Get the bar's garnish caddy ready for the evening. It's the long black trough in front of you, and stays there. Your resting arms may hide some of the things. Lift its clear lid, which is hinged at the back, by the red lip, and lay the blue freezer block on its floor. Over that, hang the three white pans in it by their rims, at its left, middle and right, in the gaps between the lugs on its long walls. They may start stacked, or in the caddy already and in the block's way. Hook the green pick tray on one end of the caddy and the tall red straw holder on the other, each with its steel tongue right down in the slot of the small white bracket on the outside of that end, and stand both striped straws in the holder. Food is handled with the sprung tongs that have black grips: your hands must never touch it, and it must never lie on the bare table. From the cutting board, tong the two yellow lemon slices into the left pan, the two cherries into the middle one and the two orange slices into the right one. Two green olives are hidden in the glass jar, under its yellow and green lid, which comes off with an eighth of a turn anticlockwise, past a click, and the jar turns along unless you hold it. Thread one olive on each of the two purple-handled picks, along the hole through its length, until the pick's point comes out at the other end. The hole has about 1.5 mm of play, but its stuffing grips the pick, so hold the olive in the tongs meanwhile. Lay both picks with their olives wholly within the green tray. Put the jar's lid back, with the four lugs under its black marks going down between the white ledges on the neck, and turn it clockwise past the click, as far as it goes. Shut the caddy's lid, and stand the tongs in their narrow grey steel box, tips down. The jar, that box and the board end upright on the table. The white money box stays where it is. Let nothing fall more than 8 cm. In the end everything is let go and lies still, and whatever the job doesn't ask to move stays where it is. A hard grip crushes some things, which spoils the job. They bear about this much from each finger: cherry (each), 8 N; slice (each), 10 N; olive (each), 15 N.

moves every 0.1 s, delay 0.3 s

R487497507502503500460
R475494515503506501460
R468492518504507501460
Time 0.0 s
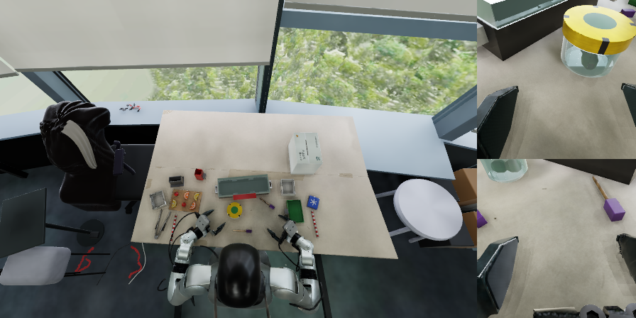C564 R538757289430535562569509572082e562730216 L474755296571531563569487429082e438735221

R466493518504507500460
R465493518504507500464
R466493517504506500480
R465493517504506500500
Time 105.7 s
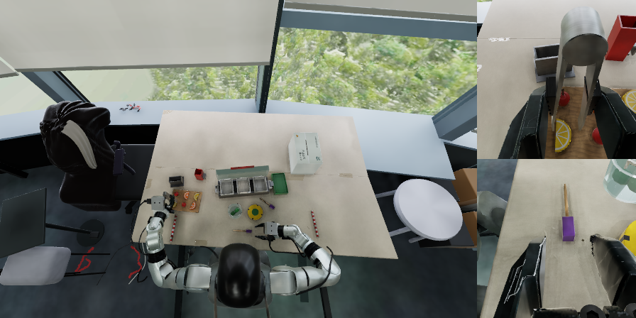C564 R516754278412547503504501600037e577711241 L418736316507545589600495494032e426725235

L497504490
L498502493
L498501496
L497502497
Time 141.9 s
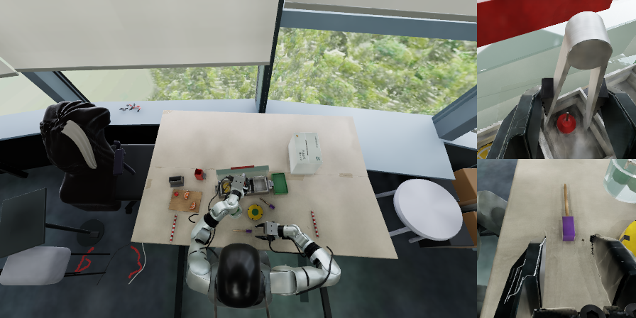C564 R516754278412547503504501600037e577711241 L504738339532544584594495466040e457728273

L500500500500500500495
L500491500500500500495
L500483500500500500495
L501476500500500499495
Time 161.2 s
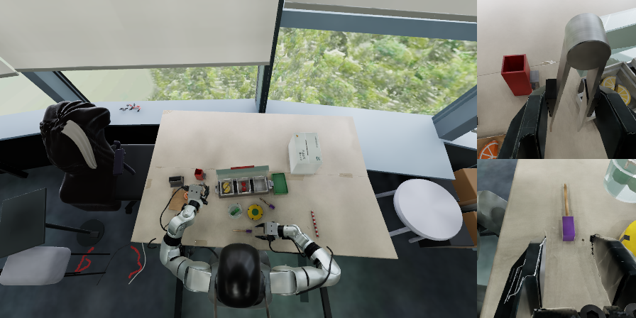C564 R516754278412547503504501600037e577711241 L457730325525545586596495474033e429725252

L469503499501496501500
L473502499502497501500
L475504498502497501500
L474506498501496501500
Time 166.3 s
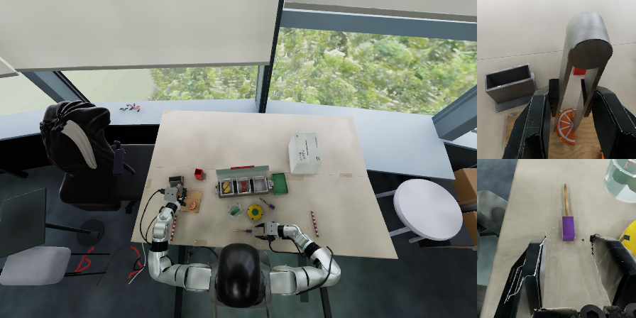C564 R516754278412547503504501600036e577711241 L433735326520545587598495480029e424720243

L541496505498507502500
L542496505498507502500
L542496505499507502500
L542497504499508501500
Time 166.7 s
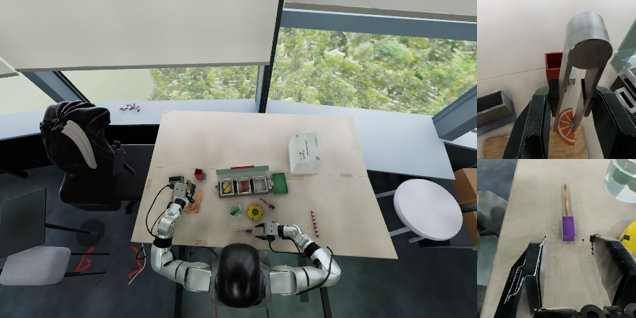C564 R516754278412547503504501600036e577711241 L445729328525544586596498473029e425720249

L541497504499508501500
L541497505499508501500
L541497505499508501500
L542498505498508501500
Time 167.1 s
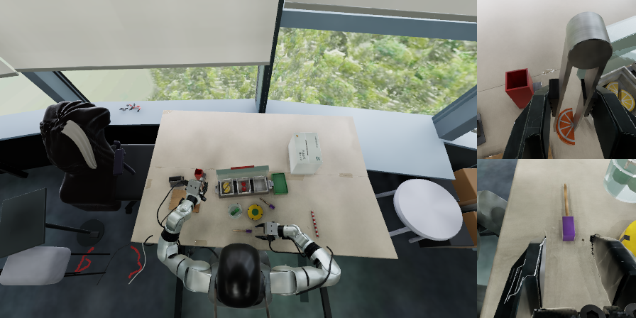C564 R516754278412547503504501600036e577711241 L460727330532545584594499465029e429721257

L540499505498507501500
L540499505498507501500
L540498505499507501500
L541498505499507501500
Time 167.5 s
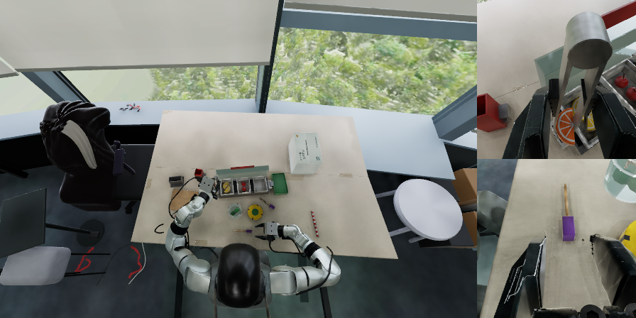C564 R516754278412547503504501600036e577711241 L475725331540545580590500456029e435721266

L541498506500507501500
L541498506500507501500
L539497507500507501500
L540496508500507499500
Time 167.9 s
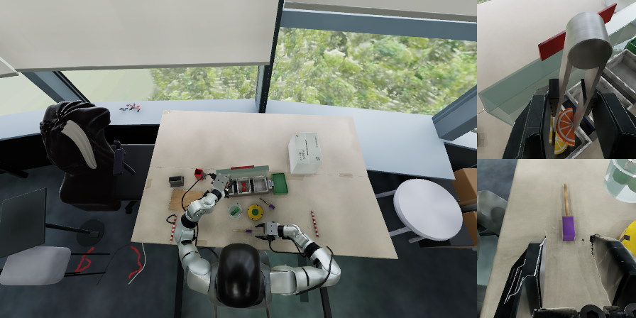C564 R516754278412547503504501600036e577711241 L490724332547547575585499447029e443721273

L540497508501507499500
L541498508501507498500
L538499508501507498500
L533499508501506498500
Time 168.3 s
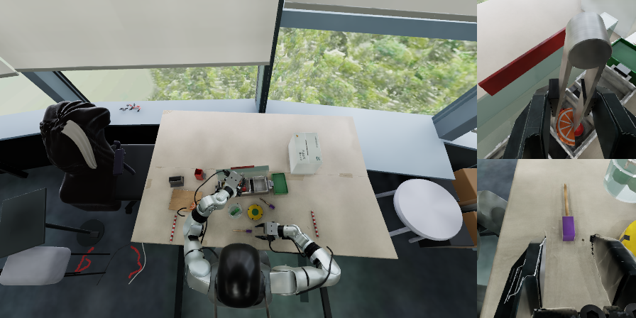C564 R516754278412547503504501600036e577711241 L504724334553547570580499440029e451718278

L527499507502505498500
L523498505502505498500
L519496504502504498500
L515497504502503499500
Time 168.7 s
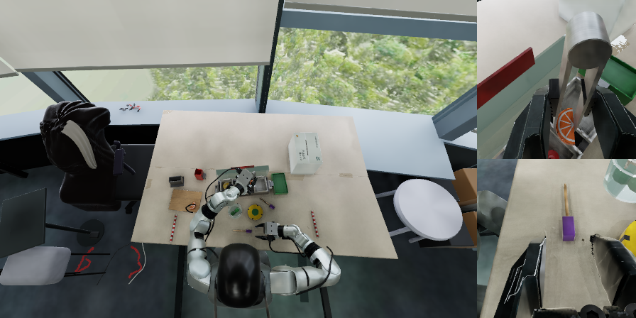C564 R516754278412547503504501600036e577711241 L516725335560547565575496434029e458717280

L511499504503502499500
L509500504503502499500
L510499503503502499500
L509501503
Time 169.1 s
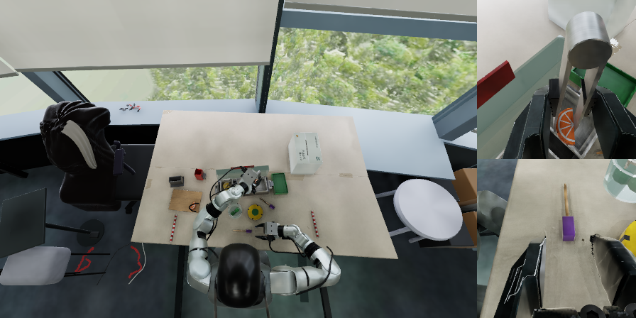C564 R516754278412547503504501600036e577711241 L521727337563546563572495431029e461716281

L509501503
L508499502
L507496501
L505494500
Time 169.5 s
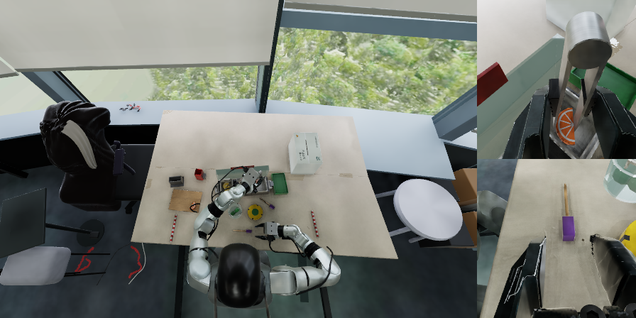C564 R516754278412547503504501600036e577711241 L523729338564545562572495431029e462716281

L505494500
L505494500
L505494500
L504494500
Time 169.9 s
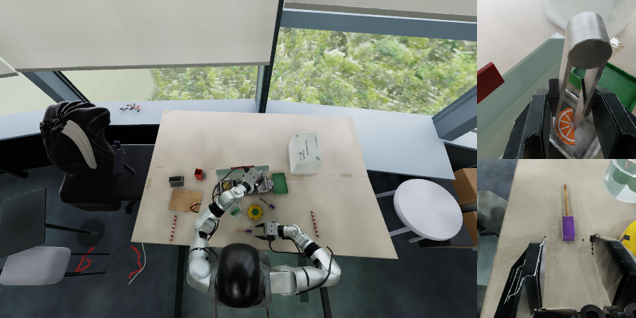C564 R516754278412547503504501600036e577711241 L523730338563545563572495431029e463716281

L502495500
L501497500
L501498500
hold
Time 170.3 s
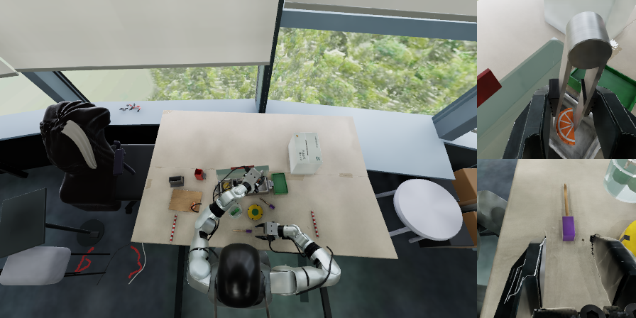C564 R516754278412547503504501600036e577711241 L524729338564544563571495430029e464716281

hold
hold
hold
L501505501500502499500
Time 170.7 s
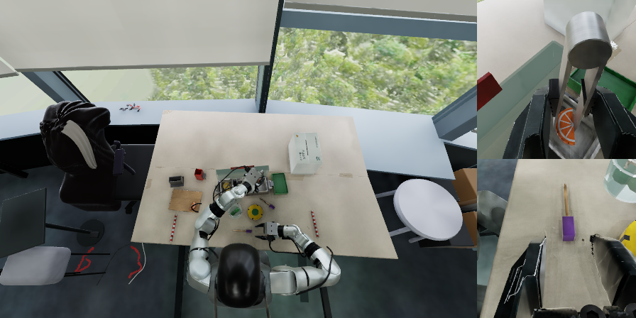C564 R516754278412547503504501600036e577711241 L525729338564544563571496430029e464716281

L501510502499503499500
L500516502
L497519502
L498517501
L499510500
L499509500
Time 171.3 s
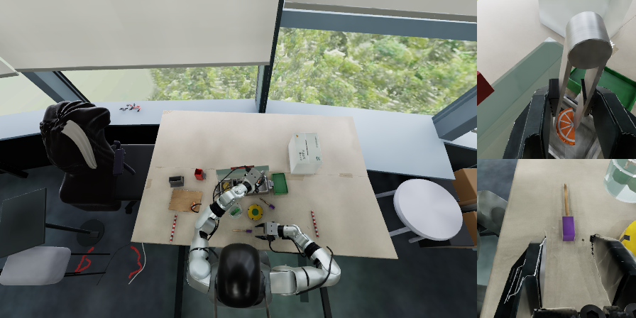C564 R516754278412547503504501600036e577711241 L525731338567543561569495428029e464716281

L498510500
L498512501
L499512500
L499511500
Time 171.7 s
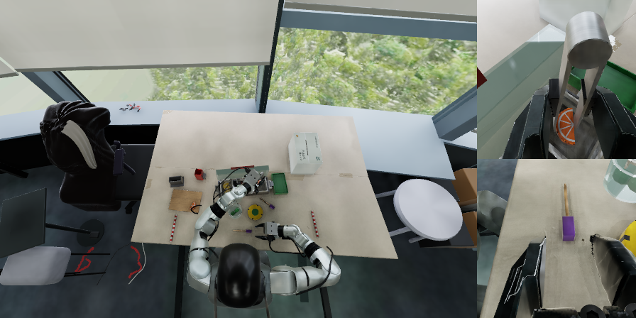C564 R516754278412547503504501600036e577711241 L525734338567543561569495428029e464718280

L499508500
L499505500
L499504500
L499504500
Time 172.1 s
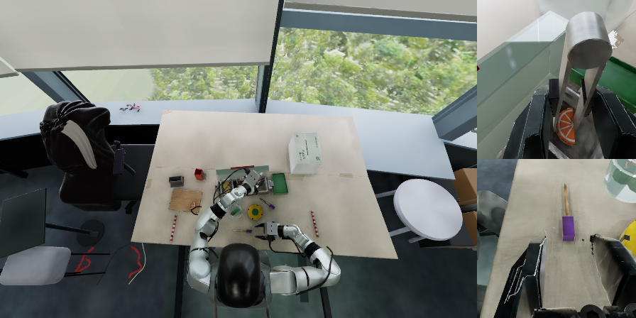C564 R516754278412547503504501600036e577711241 L525737338567543561569495428029e464719280

L498504500
L499504499
L499503499
L499502500
hold
